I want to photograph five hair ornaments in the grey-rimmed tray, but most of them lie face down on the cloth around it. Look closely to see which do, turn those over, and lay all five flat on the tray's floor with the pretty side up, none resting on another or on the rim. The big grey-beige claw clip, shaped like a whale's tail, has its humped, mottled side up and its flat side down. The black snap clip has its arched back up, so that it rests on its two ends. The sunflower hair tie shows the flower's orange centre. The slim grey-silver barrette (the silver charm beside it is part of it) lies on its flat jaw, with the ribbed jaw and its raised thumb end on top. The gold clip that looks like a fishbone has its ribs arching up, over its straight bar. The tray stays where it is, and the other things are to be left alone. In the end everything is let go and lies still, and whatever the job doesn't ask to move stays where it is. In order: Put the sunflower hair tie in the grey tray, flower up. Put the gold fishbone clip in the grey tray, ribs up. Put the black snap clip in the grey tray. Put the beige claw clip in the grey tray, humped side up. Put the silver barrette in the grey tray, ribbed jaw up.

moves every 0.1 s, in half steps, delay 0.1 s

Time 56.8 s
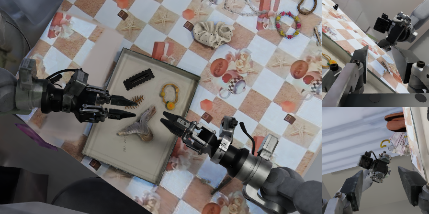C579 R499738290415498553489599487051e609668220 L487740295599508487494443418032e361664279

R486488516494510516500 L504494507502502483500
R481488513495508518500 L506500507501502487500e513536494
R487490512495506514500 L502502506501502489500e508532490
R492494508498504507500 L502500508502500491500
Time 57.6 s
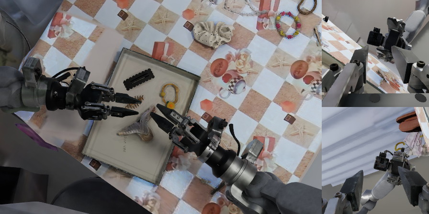C579 R496735294421488560472594483051e606674222 L490738296599494484484446418032e365672279

R495494505500504508500 L509502502e505522488
R497498503e496510493 L502502501e499516488
L499500504
L499500504
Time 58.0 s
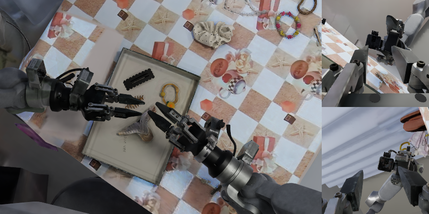C579 R495734294423485562467593482051e605676221 L491738295598492484482446418033e366675278

hold
hold
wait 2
R504502499507494494482
R507504494511488489482
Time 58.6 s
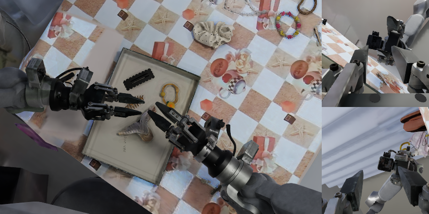C579 R495734294422485560469594484046e605675222 L491738296598492484483446417032e366675278

R518510491517482485487
R525516485522478482500
R530518488523478479500
R529518486524478481500
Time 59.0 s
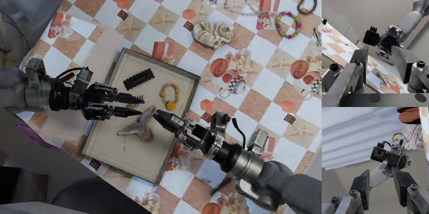C579 R497736291413487547481598493033e606673223 L491738296598492484483446417032e366675278

R529516486524478481500
R527518486523478479500e505488505
R525514487524476481500e505490503
R528512490524478481500
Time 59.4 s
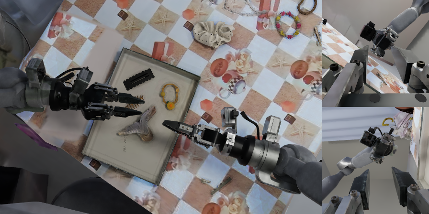C579 R503741285404494526497599510033e607670226 L491738296598492484483446417032e366675278

R528512490524478481500
R528510488524478483500
R527514486524478481500
R525516485524478481500
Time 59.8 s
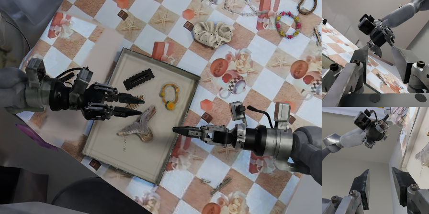C579 R507743282401503511506596526033e607667228 L491738296598492484483446417032e366675278

R525512487524478481500
R525512485524476481500
R525510485524476481500e504486501
R525512485523478484500e506486498
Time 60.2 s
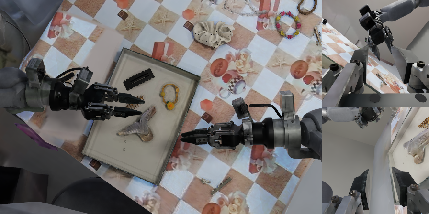C579 R513748277402519492514587546033e608663231 L491738296598492484483446417032e366675278

R524508487523478484500
R523510486524476483500
R523508486524476483500
R522510482524476481500
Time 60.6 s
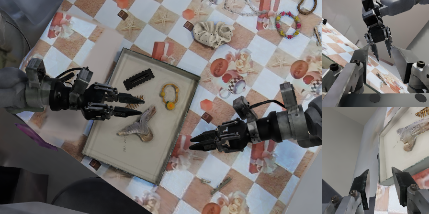C579 R518751274408534480515576563033e610659231 L491738296598492484483446417032e366675278

R520510482524478481500
R520508482524476483500
R521510480523476484500
R520510482523476484500
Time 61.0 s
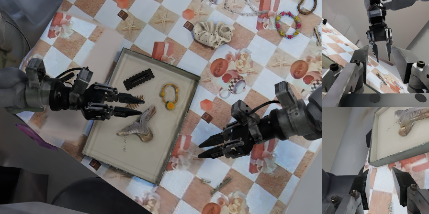C579 R523755270418551473512561578033e611654230 L491738296598492484483446417032e366675278

R521510480524476481500
R520508480524476483500e510486477
R519506478523476484500e510488475
R516508481523478484500
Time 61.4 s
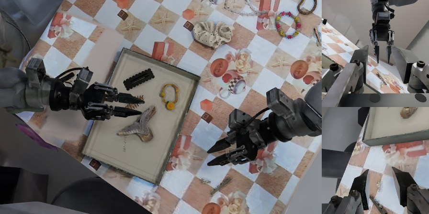C579 R529758266432567469504545589033e613650228 L491738296598492484483446417032e366675278

R516508481523476484500
R517508479523476484500
R518510476523476484500
R518510474522476482500
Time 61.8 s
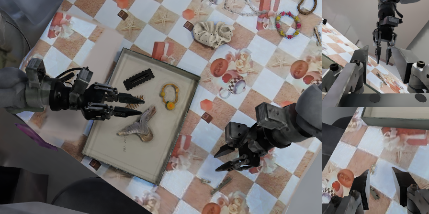C579 R533761264445579471495531595033e614647224 L491738296598492484483446417032e366675278

R518510474522476482500
R516508475523476484500
R516510475523476484500
R516510475521476484500
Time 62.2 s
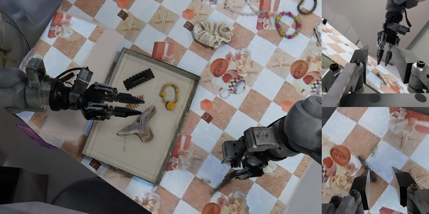C579 R539764261462590478481515597033e615645220 L491738296598492484483446417032e366675278

R505504480510486491500e503502479
R502508483511490493500e502506483
R505514488514486490500
R501512481510486491500
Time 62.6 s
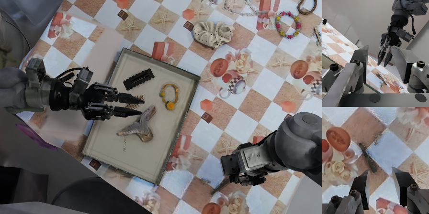C579 R542767258474596487469505595033e616644216 L491738296598492484483446417032e366675278

R498508484507492494500
R496510486503494497500
R497512488503494497500
R495514491503494497500
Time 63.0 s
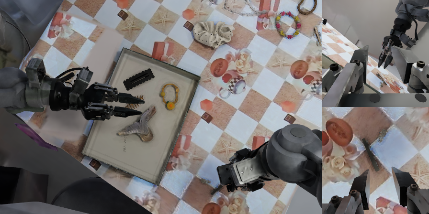C579 R543769257479597490464502593033e616645216 L491738296598492484483446417032e366675278

R493514489503496497500
R495510491
R495504491
R497502495
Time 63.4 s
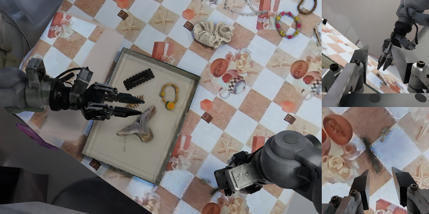C579 R542771257480598492463500593033e616645217 L491738296598492484483446417032e366675278

R497502497
hold
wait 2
R497510497
R495522495500502500500
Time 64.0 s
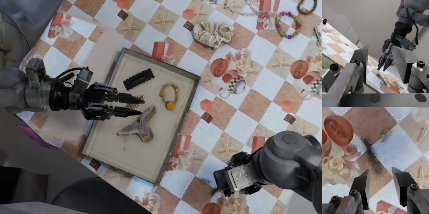C579 R541772256480598492462500593033e616646218 L491738296598492484483446417032e366675278

R497526495
R498524494498504499500
R499518496
R499516498 Le499510490
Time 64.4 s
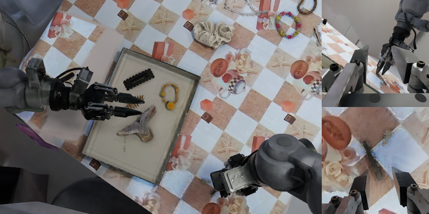C579 R541776255480598491464501593033e615648220 L491738296598492484483446417032e366675277

R499510498500502500500 Le497510488
R501506498
R502502499500502500467
R502502499500500500467
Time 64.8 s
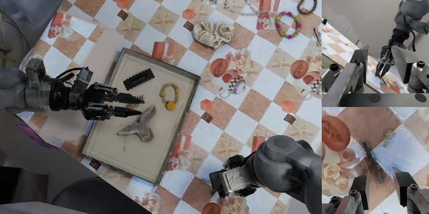C579 R540777255480598492465501594028e615649220 L491738296598492485483446417032e365676276

R502502499500500500478
R502500501500500500480
R502500501500500500480
R502500501500500500480
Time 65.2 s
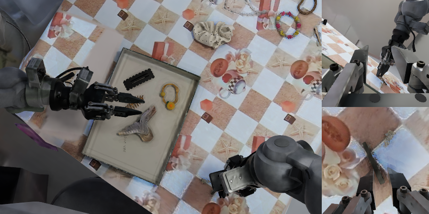C579 R540777255480598492465501594020e615648220 L491738296598492485483446417032e365676276

R501488502 L498498501493500498540
R501474502501502502490 L499496502485500498540
R487460514498508515490 L500496508479498497534
R476452527494512524490 L501492510476498496516
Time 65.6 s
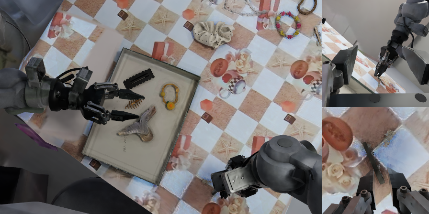C579 R539773254475596490467501594020e615647218 L491737297598489486482439423071e366677276

R477456546495516528490 L498492509474498497506
R471462553494516531490 L498492509474496497500
R473466555494516531490 L498490509475496499500
R471466555494516531490e498516499 L498490509474498497500
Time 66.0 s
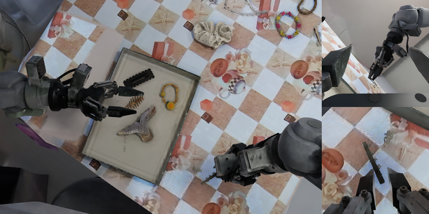C579 R533766261455589489477501597020e616646215 L490735299598485490482427434076e366678275

R470466551492516531490e496520501 L498488509474498497500e496510486
R465466549492516531490 L500492508474498497500e496510485
R467466548494516531490 L499488511474496497500
R467466548492516531490 L499488511474496497500
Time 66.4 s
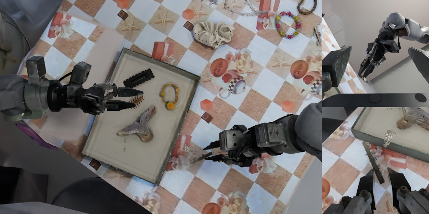C579 R524757272432572491490503599020e615649217 L490733301598480496481415451076e365679273

R467468546492516531490 L498488509474498497500
R465468547492516531490 L500490506474498497500
R466468544492516531490 L500488508474498497500
R467468546492516531490 L500488506474498497500
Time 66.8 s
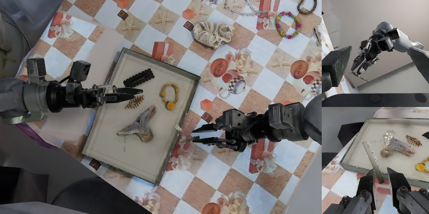C579 R517750280417556496500508600020e614652220 L490731303597478501479408466076e364679272

R464468545492516533490e487540514 L498488509474498497500
R464468543492514533490e485544512 L498490507474498497500
R464468543490514534490 L500490506474496497500e491504484
R463468545492516531490 L500490506474498497500e491502482
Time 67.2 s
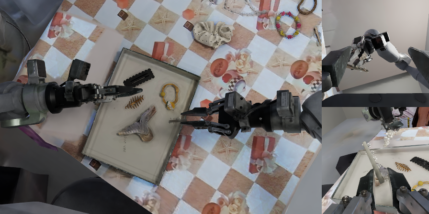C579 R509742291405531504510517598020e611660224 L489729306597476508477404487076e363678271

R464468543492516531490 L504488507474498497500
R466470536493514529490 L511488510479496497500
R476482525495508520490 L511490501485498498500
R480484520496506516490 L510494499491500498500
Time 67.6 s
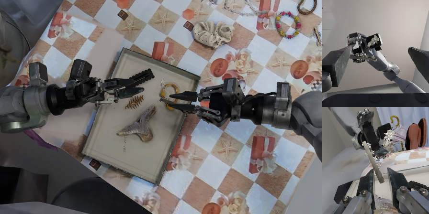C579 R504736298402514512516524596020e608666226 L490728307596476513476403500076e362678269

R481482522496508516490 L511498503494500500500
R482482517498506515490e487530497 L513498503
R483486513499504513490e488528495 L513494501498500499500
R487488514499504511490 L509494504498500499500
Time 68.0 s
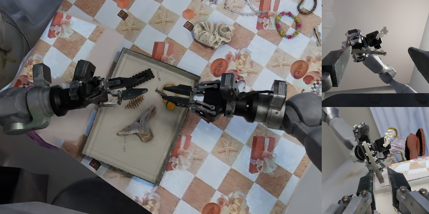C579 R500733302402504518518528594020e606671227 L492727307596476515475403505076e362679269

R490490509498502507490 L507496502
R492490508498502507490 L505498503
R492490508498504509490
R490490509499504511490
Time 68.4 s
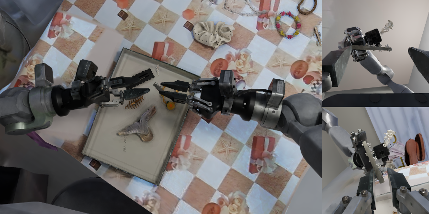C579 R499732304402500520518531593020e605673227 L493727307596476515475403505076e363679269

R490490509499504511490
R491492506500504508490
R494494502
R496496501
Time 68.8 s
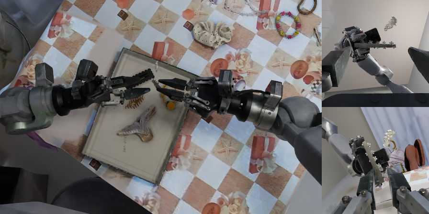C579 R498731305403494522519533592020e604675227 L493727307596476515475403505076e363679269

R499494502
R499496502
R497496503
R498496501
hold
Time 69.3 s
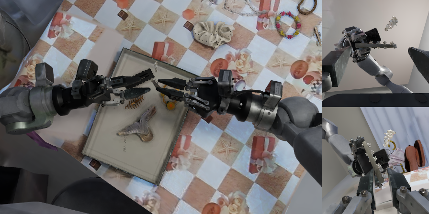C579 R497730305403494523519533592020e604676227 L493727307596476515475403505076e363679270

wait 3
L511500501498498499500
L521498503497498497500
L525496500497498497500
L521500501
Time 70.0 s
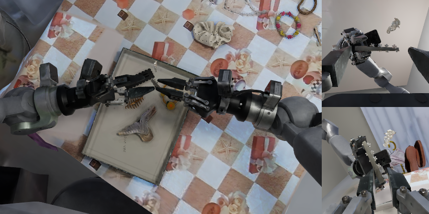C579 R497730305403493523519533593020e604676227 L497727308595475516473404506076e365681270

L516500498498500499500
L514498498497500497500
L508500498
L503502497
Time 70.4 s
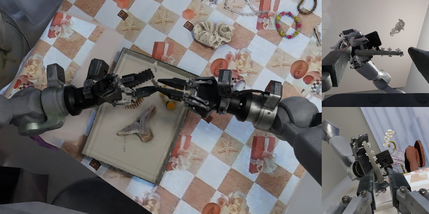C579 R497730305403493523519533593020e604676227 L500726308595474517472404508076e366683271

L499502498500500500474
L499502498500500500474
L499502498500500500481
L499500498500500500489
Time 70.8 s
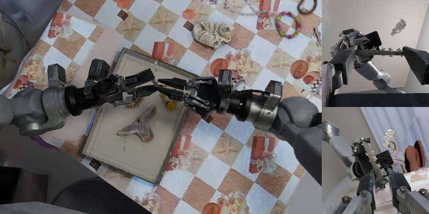C579 R497730305403493523519533593020e604676227 L500726308595474517472404508062e366683271

L499500498500500500489
L499500498500500500489
R500500500500500500514
R500500500500500500510
R498500501500500500507
hold
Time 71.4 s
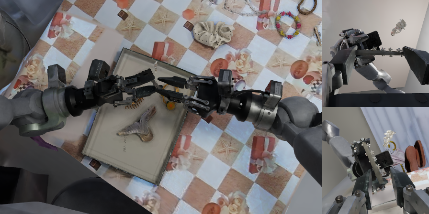C579 R497730305403493522519533593028e604676227 L500726308595473517472404507062e366683270

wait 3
R514502496 L490500503
R528502495 L479500506502500501490
R549508489492504500500e511498464 L473508501513508509490
R559510482484510502500e516494450 L476514496523514515490
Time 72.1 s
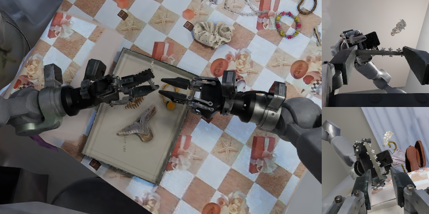C579 R502730304403493523519534592029e605675224 L496727307596475513475403505062e365681271

R556512477481514505500 L479518497527516516490
R544512472479512506500 L481524493527518517490
R538512471477510506500 L481526493526518518490e493484504
R538510471477512506500 L482524495527516517490e492486502
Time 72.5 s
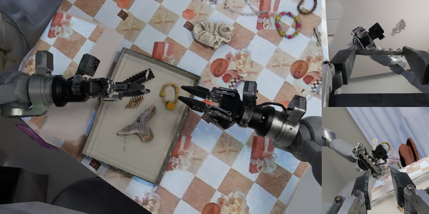C579 R512731300406493533526548584029e608672216 L493731304599487496487402488062e363676273

R537512469479512506500 L482522496527516517490
R537514467478512504500 L482522495527518517490
R535514470476512504500 L482522495527518517490
R537512469477512506500e509482458 L483524490527516517490
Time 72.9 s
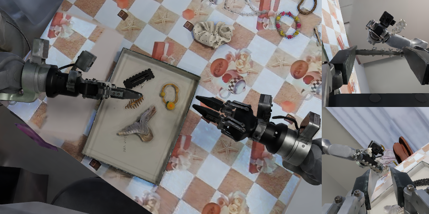C579 R519733295410495543531562572029e611667208 L489737302598502482496405469062e362672274

R537514469479512506500e507482459 L483522490527518517490
R538512473479512506500 L484520488527518517490
R538512473477512506500 L485520490527518517490
R538510473479512506500 L484520488527518516490e493486498
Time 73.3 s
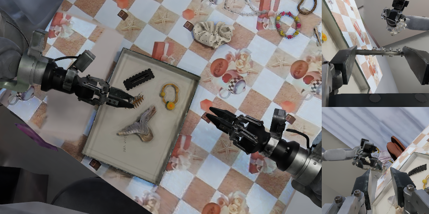C579 R526734291414498550533572561029e612664202 L486741299594518472503412452062e361668276

R537514469479512506500 L487518489527518516490e493488498
R537514469477512506500 L487518489527518516490
R535514468476512504500 L486516487527518516490
R535512470476512504500 L484518488527518517490
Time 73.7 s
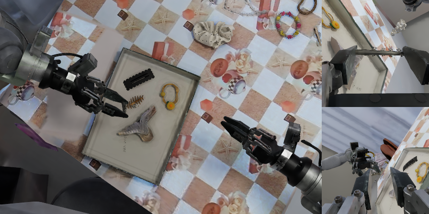C579 R535736286419503559535583544029e614657197 L483747296585539465506426433062e359665276

R537512469477512506500 L486520485527520517490
R537512469479512506500 L488518487527520516490
R537514469479510506500 L486518485527518516490
R535512470477510506500 L486518485527518517490
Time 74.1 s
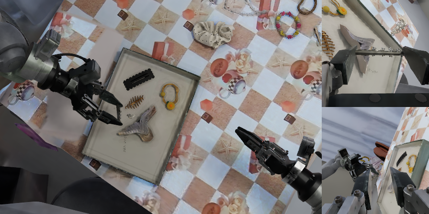C579 R542738282424508565535589529029e615651194 L480752293575555464505440420062e358661277

R537512469477512506500 L487518483527520517490
R535512470477512506500 L487516483527520516490
R526510474481510505500 L485518483525520516490
R520506482486508502500 L487520483525520516490
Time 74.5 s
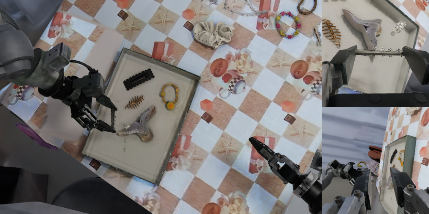C579 R549739277429515569532594512029e616645191 L476757290562571467500459409062e358659278

R510506489492504502500 L489520482527518516490
R502504493 L488520480527518516490
R499502496 L486518479525520516490
R499502496 L487518481525520516490
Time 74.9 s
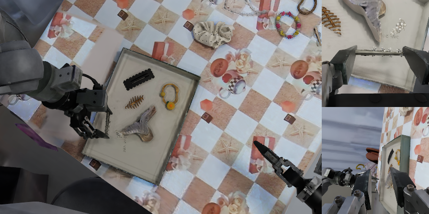C579 R551740276431517570531595507029e616643190 L472763287548585476491477403062e358658279

R499502496 L496508486515512510490
R499502496 L500510485510510508490
L495516495515512508490
L495516489513510509490
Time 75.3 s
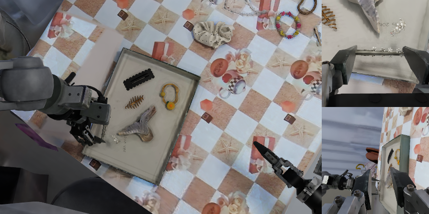C579 R551740276431517570531595507029e616643190 L470767285537591484482490402062e360658281

L498510492510508508490e514492521
L500508494507506504490e514490523
L499510498505504505490
L499512498505504505490
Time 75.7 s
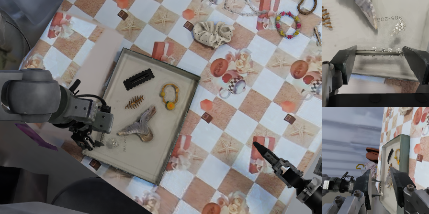C579 R551740276431517570531595507029e616643190 L469769284533594489479495402062e363658284

L500512500505504503490
L499510496502504501490
L499506496e510490516
Le508488514
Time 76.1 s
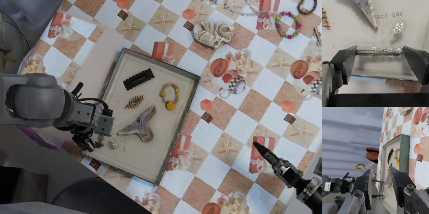C579 R551740276431517570531595507029e616643190 L470771283532594490477497403062e364658286

L499500504
hold
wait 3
L500510500
L499520498
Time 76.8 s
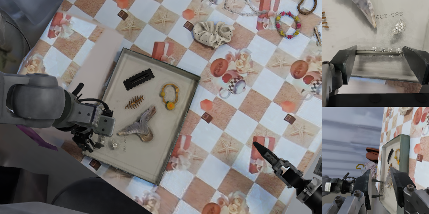C579 R551740276431517570531595507029e616643190 L470771284531594491476498403062e365657287

L497522495
L496520493
L499512496e513490519
L499508496e516484523
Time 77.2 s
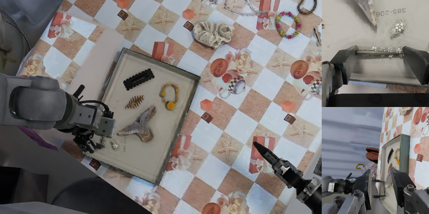C579 R551740276431517570531595507029e616643190 L470775282532594490477497403062e366658288

L497502503501500502514
L498502501501500502511
L498502501501500502508
hold
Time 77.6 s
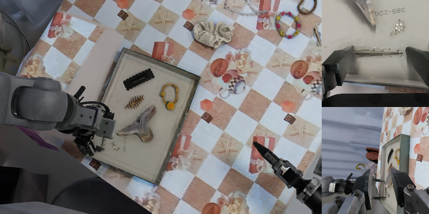C579 R551740276431517570531595507029e616643190 L470775283531595490477498403071e368656290

hold
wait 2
L498486501
L497470503
L483450515501500504500
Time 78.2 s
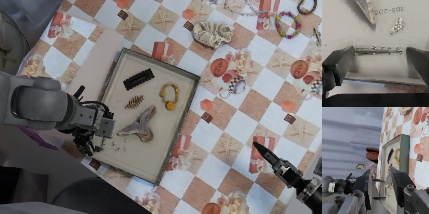C579 R551740276431517570531595507029e616643190 L469774283530595490477497403072e367655290

L472436526502500508500
L462434543505500509500e484430500
L453440548505502509500
L444446554505500511500
